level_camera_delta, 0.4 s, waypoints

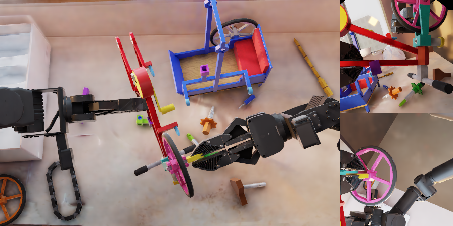R 9 678 146, -93 17 -32, -36 -34 87, 9. L -99 752 279, 98 17 12, -20 95 25, 12. Camera 909, -6 94 33, 100 6 0

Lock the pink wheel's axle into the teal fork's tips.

R499502501500500500491 L500500500500500500488
